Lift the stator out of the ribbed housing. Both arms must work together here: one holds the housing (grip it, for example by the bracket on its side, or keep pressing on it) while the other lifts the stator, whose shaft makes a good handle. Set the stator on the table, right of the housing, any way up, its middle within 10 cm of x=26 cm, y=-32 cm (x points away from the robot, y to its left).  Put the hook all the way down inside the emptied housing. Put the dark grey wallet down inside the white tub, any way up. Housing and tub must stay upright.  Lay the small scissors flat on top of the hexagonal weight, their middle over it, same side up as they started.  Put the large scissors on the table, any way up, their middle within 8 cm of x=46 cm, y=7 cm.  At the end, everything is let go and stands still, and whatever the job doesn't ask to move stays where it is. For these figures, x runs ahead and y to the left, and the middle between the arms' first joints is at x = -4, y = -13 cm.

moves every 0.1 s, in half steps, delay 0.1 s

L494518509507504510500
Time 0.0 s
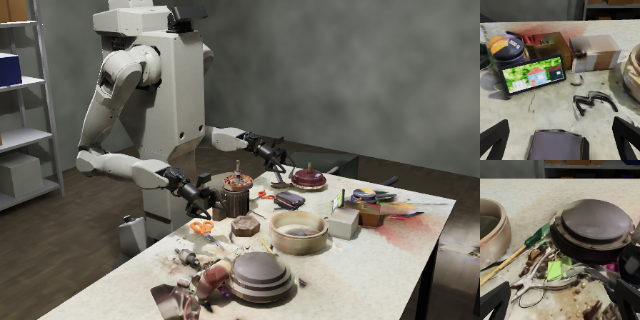C520 R487686622577537449445498416089e358672716 L558685726577537449445500417089e422672809

L490536521515508522500
L484546530523514530500
L487546538528516534500
L491534530527516530500
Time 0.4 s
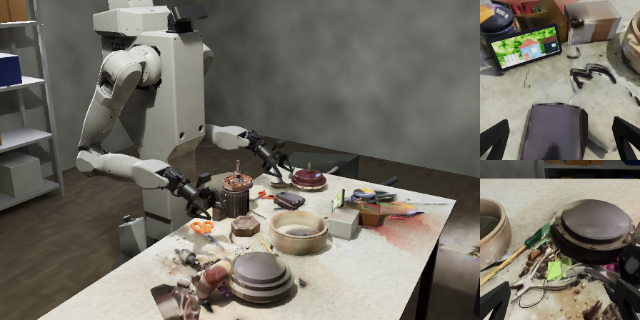C520 R487686622577537449445498416089e358672716 L554694730565556450439499420089e426672813

L499522523522512521500
L503514515516510516500
L502516513515508514500
L502518513515508514500
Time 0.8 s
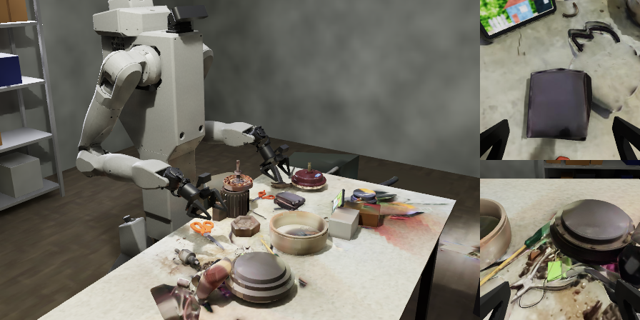C520 R487686622577537449445498416089e358672716 L552699734552572454433500425089e434672820

L499524520518510516500e675432659
L501530526525512519500e696418657
L499536530527512523500e713402650
L497546531532514526500e727392639
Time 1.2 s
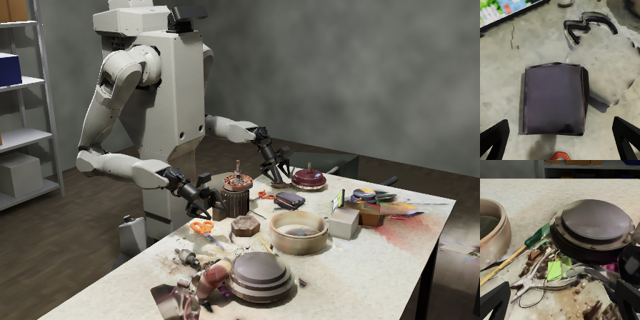C520 R487686622577537449445498416089e358672716 L551701733546576454431498427089e450668835

L499554537536514529500e734386621
L503564537538514527500e729390599
L510572537540514526500e719396574
L517570536535510522500e695404559
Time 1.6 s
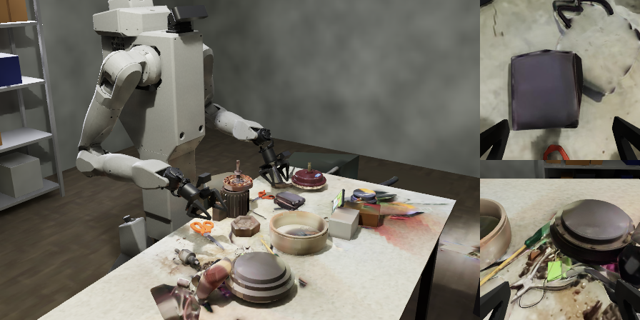C520 R487686622577537449445498416089e358672716 L549704732538582456428496431089e465662844

L525564536529508514500e667414544
L530546537523504509500e626432533
L531528535517502503500e585450522
L530508523511500498500e547472512
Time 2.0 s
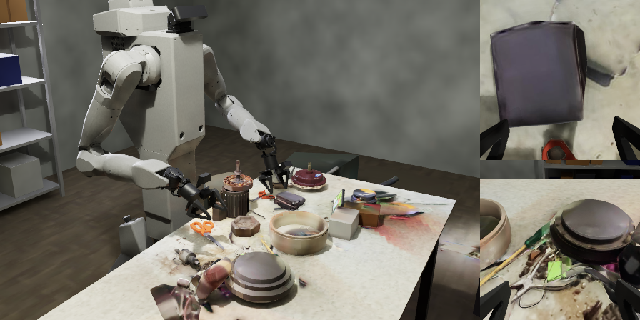C520 R487686622577537449445498416089e358672716 L547715735526590465425497434089e486653850

L523494509
L509494499
hold
L504498502
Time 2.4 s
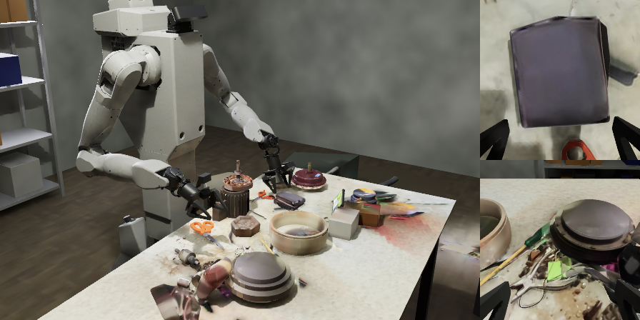C520 R487686622577537449445498416089e358672716 L551715737528591469425501434089e491650852

L504498499
hold
L503498501
hold
hold
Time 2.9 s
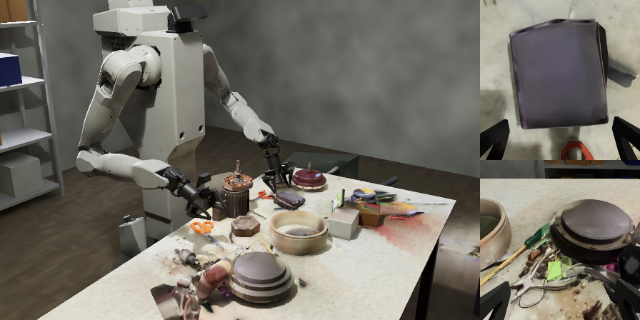C520 R487686622577537449445498416089e358672716 L551715737528591469425500434089e492649851

L502506499
L504510495
L507514496e538480503
L508512494e549470505
L517506500
L533502502
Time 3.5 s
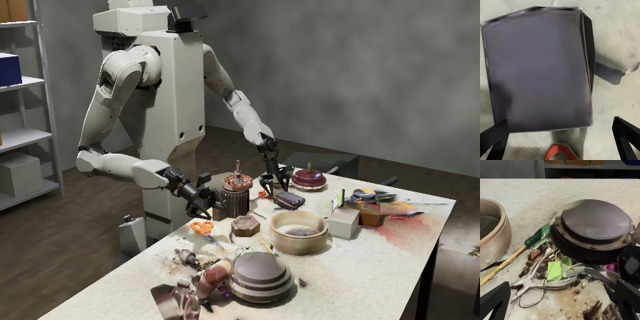C520 R487686622577537449445498416089e358672716 L547719734524591467425497435089e495647852

L515504497e534478501
L501510494e540474502
L510508500500502500500
L530502501
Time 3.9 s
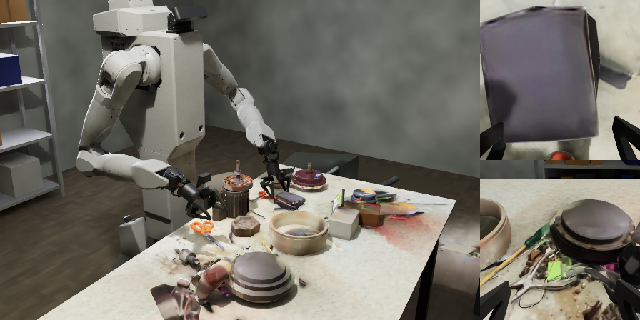C520 R487686622577537449445498416089e358672716 L548721734525591467425497434089e501644851

L518510498
L504514495e525488495
L499510496e532482498
L508504497
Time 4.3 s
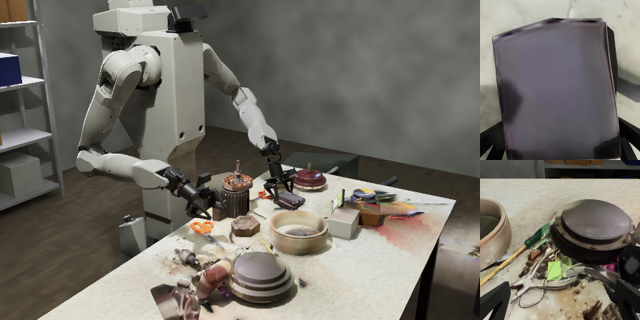C520 R487686622577537449445498416089e358672716 L553722734528590468425500434089e504643850

L510510500
L504516502
L501514502e515492497
L500516500e519490497
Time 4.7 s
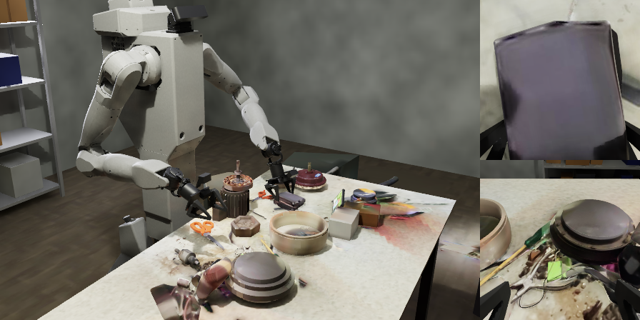C520 R487686622577537449445498416089e358672716 L554723733528590467425500434089e507642850

L500500500
L500500500
hold
hold
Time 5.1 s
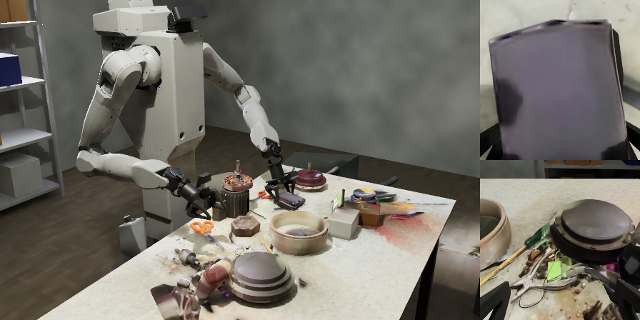C520 R487686622577537449445498416089e358672716 L554724733528590467425499434090e509641849

L498502501500500500495
L497502499500500500495
L497502499500500500492
L498502501500500500492
L498500501500500500492
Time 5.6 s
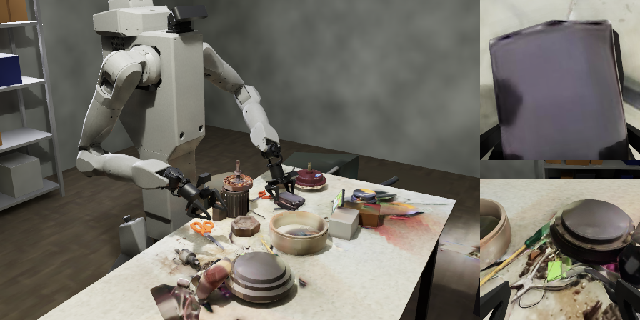C520 R487686622577537449445498416089e358672716 L554724733528590467425499434086e509641849

L498500501500500500495
L498502501500500500506
hold
hold
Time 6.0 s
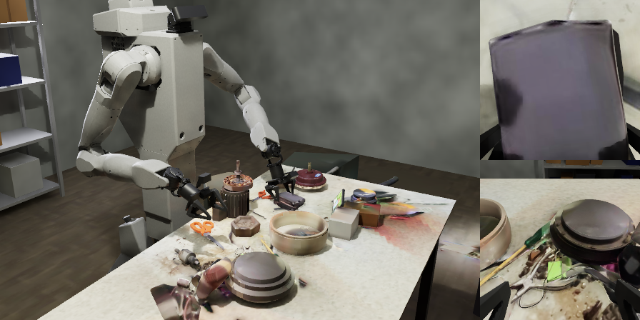C520 R487686622577537449445498416089e358672716 L554724733528590467425499434086e509641849

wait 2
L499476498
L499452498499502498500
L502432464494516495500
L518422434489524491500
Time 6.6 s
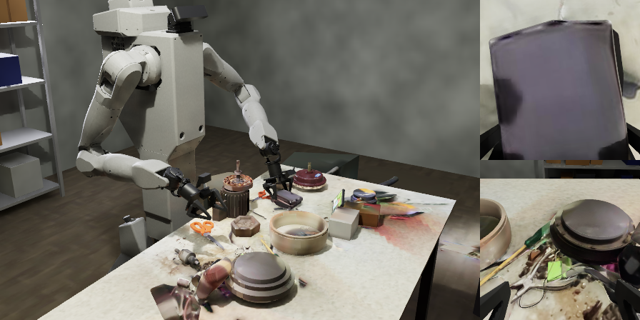C520 R487686622577537449445498416089e358672716 L551721733526591467423499436086e510639850

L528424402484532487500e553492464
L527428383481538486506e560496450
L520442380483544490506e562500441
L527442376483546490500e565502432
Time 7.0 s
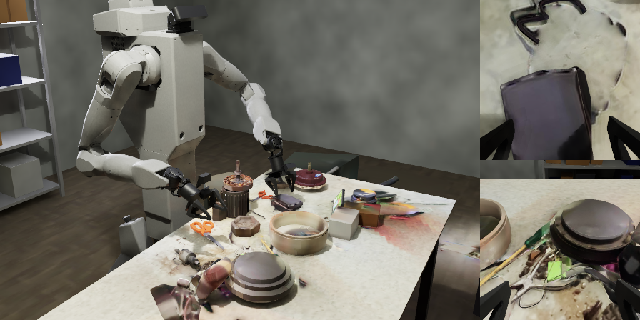C520 R487686622577537449445498416089e358672716 L552710718522586455412498453079e517638846

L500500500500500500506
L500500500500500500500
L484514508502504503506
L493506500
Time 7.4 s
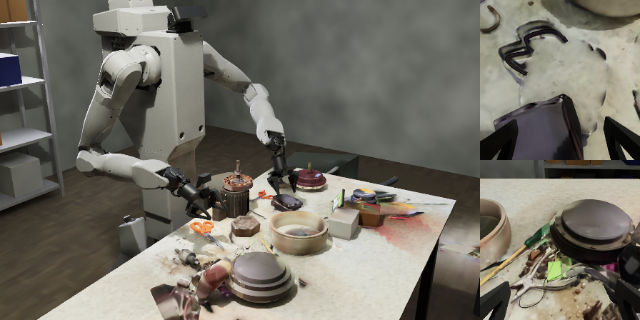C520 R487686622577537449445498416089e358672716 L552708712519585450408498461074e520638842

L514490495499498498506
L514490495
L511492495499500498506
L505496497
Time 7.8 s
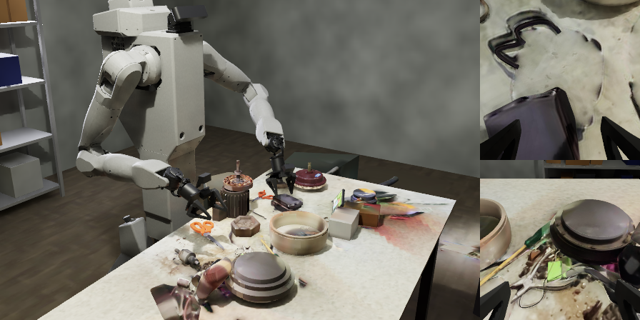C520 R487686622577537449445498416089e358672716 L551709712518585451407498462068e520638843

L503498498499500498506
hold
L500500500500500500506
hold
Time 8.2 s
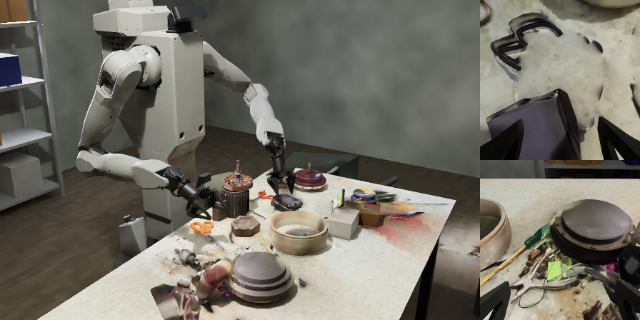C520 R487686622577537449445498416089e358672716 L552709712518585450408498462063e520638843

L500500500500500500506
hold
L500500500500500500506
hold
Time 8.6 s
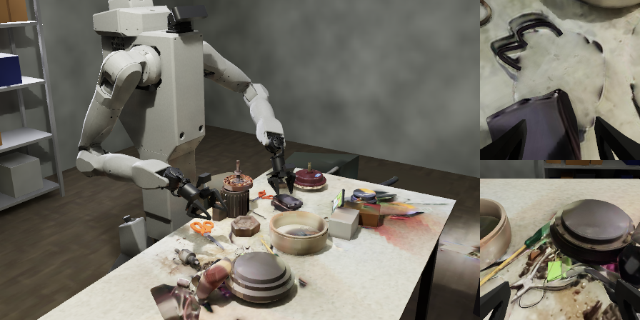C520 R487686622577537449445498416089e358672716 L552709712518585450408498462058e520638843

L500500500500500500506
hold
L500500500500500500506
hold
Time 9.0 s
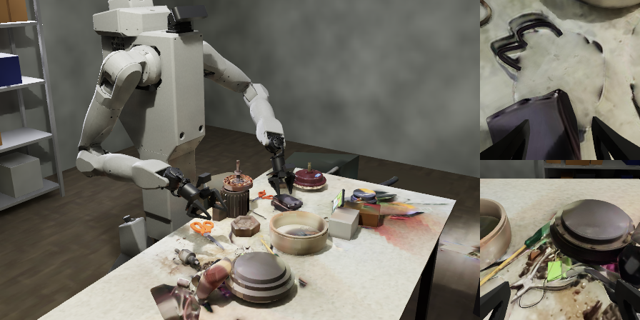C520 R487686622577537449445498416089e358672716 L552709712518585450408498462053e520638843

L500500500500500500506
hold
L500500500500500500506
hold
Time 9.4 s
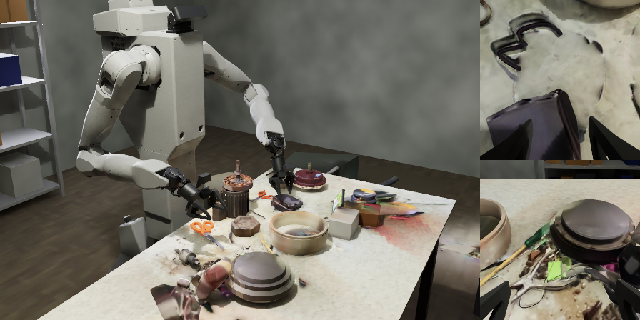C520 R487686622577537449445498416089e358672716 L552709712518585450408498462048e520638843

L500500500500500500506
hold
L500500500500500500506
hold
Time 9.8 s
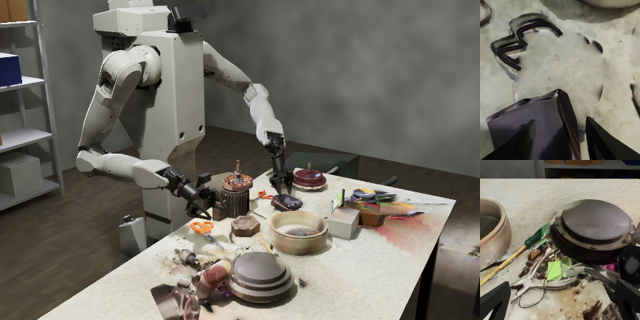C520 R487686622577537449445498416089e358672716 L552709712518585450408498462042e520638843

L500500500500500500506
hold
L500500500500500500506
hold
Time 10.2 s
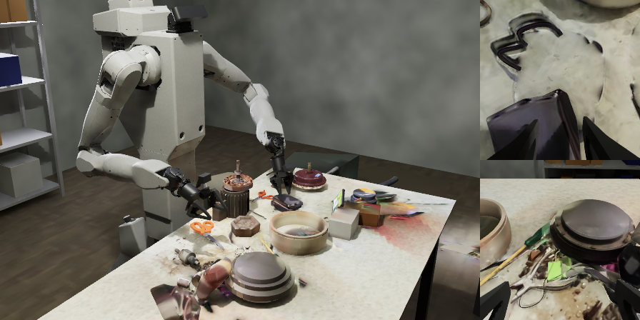C520 R487686622577537449445498416089e358672716 L552709712518585450408498462038e520638843

L500500500500500500506
hold
L500500500500500500506
hold
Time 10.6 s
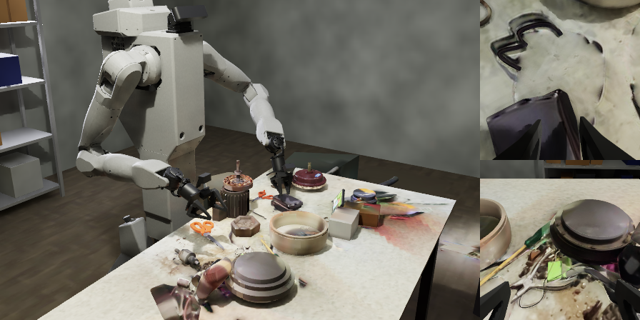C520 R487686622577537449445498416089e358672716 L552709712518585450408498462032e520638843

L500500500500500500506
hold
L500500500500500500506
hold
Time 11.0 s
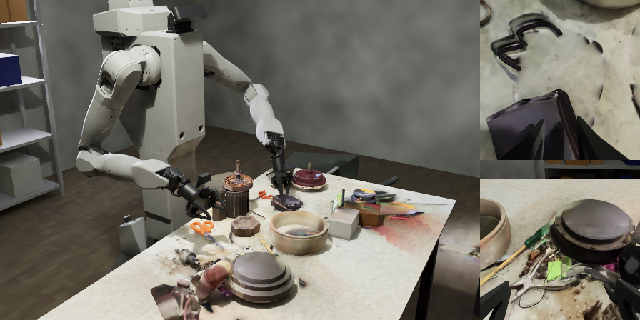C520 R487686622577537449445498416089e358672716 L552709712518585450408498462027e520638843

L500500500500500500506
hold
L500500500500500500506
hold
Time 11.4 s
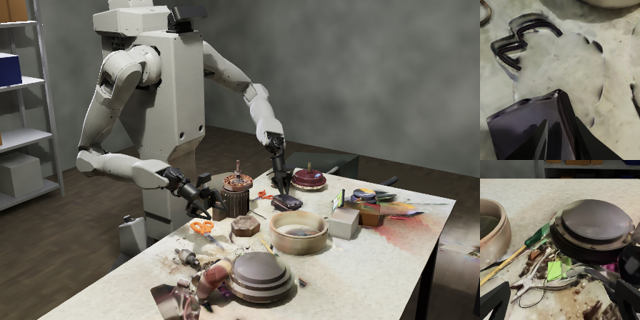C520 R487686622577537449445498416089e358672716 L552709712518585450408498462022e520638843

L500500500500500500506
hold
L500500500500500500506
hold
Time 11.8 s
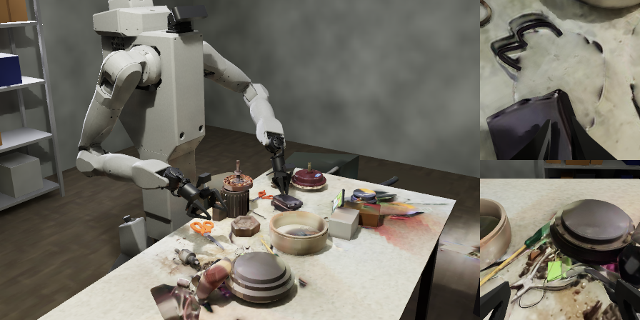C520 R487686622577537449445498416089e358672716 L552709712518585450408498462017e520638843

L500500500500500500506
hold
L500500500500500500506
hold
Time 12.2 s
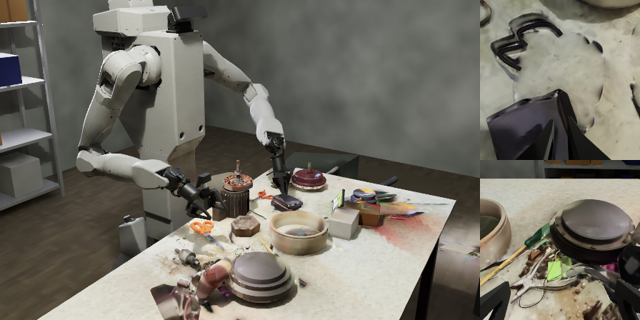C520 R487686622577537449445498416089e358672716 L552709712518585450408498462011e520638843

L500500500500500500506
hold
L500500500500500500506
hold
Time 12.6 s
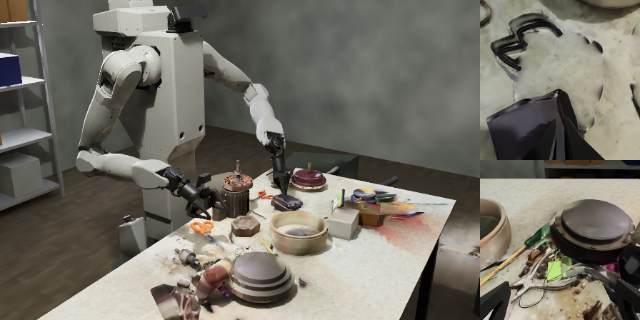C520 R487686622577537449445498416089e358672716 L552709712518585450408498462006e520638843

L500500500500500500506
L494498531504492502540
L488494561508484502540
L476494589513476505540
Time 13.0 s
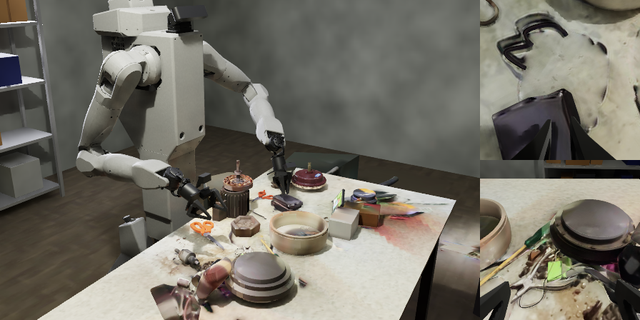C520 R487686622577537449445498416089e358672716 L553707714521585452409499458026e520637844

L470500605517470508540
L477520576512478507540e493462536
L486538543508486504526e500482514
L504534517504494502509
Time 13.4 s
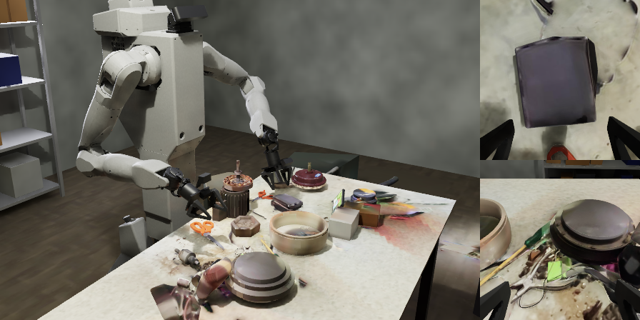C520 R487686622577537449445498416089e358672716 L549708729525589463418500443080e517630852

L515522494
L509510492
L501504494
L496502498
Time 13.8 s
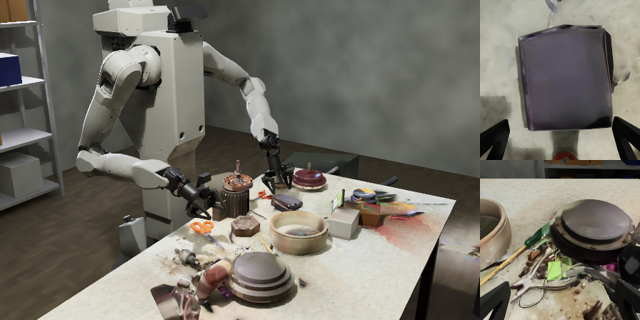C520 R487686622577537449445498416089e358672716 L550714731526590466419500441089e517631851

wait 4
L501504497
L499510496
L498514494
L498516494501502502500
L500516493e510502490
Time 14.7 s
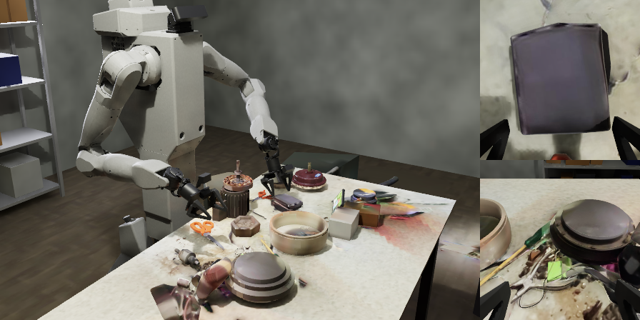C520 R487686622577537449445498416089e358672716 L549716730525590465419500441089e517633851

L504512495e512500489
L509506496
L511506498
L505512497
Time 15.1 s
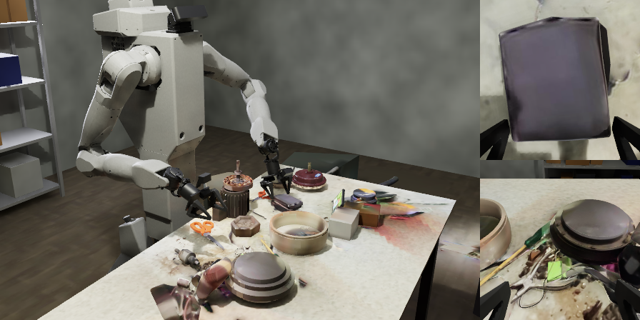C520 R487686622577537449445498416089e358672716 L549719729524591466418500442089e518633849

L502514496
L501516497500502500500
L499512498e512496492
L502512499e512496492
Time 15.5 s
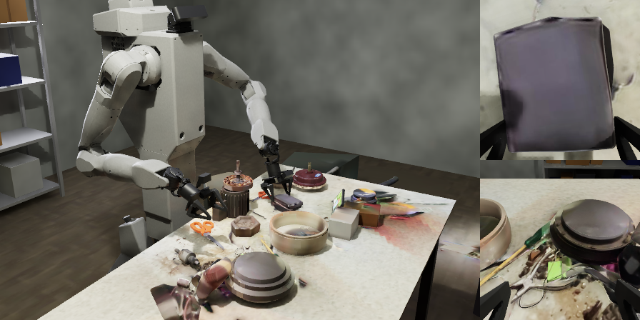C520 R487686622577537449445498416089e358672716 L549721729524590465418500443089e518635848

L506510498
L506514501
L505514504
L502518503
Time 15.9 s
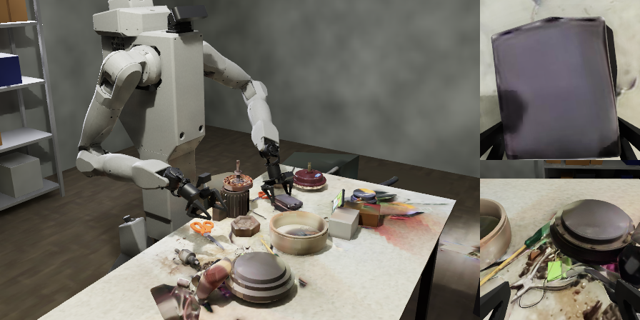C520 R487686622577537449445498416089e358672716 L550723728525590465418500443089e519635847

L498518501
L497522502
L495518503
L497512502e507498496
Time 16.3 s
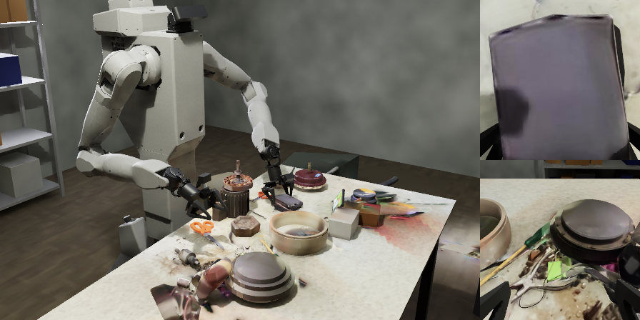C520 R487686622577537449445498416089e358672716 L550724727525590464418500443090e519635846

L500500500500500500500
L500500500
hold
L499502503
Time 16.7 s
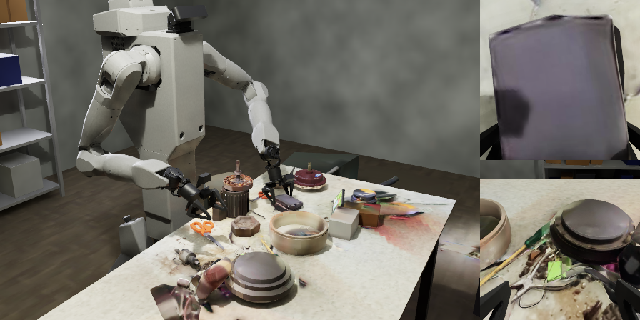C520 R487686622577537449445498416089e358672716 L551724727525590464418501443090e520635846

L498502504500500500495
L498504504500500500495
L499502503500500500492
L499502503500500500492
L499502503500500500492
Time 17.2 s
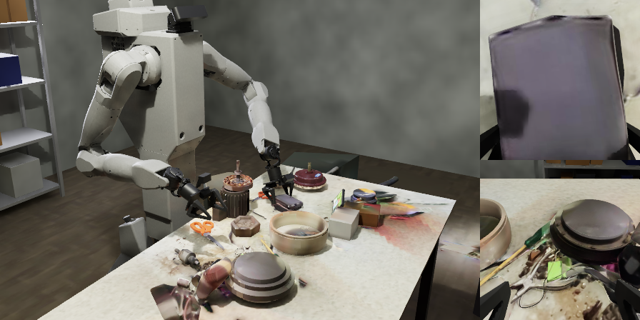C520 R487686622577537449445498416089e358672716 L551724727525590464418500443087e520635846

L498502501501500502495
L498502501501500502506
hold
hold
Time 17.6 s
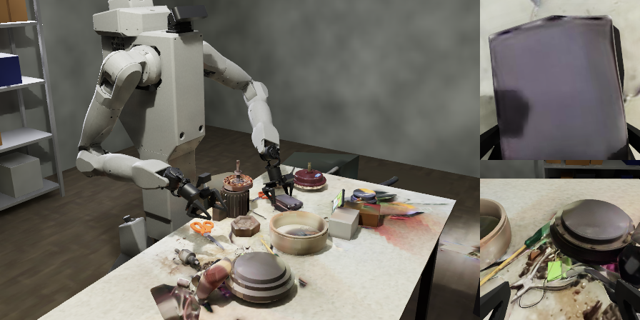C520 R487686622577537449445498416089e358672716 L551724727525590464418500443087e520635846

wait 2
L500490500
L500478500
L500470500
L503464501
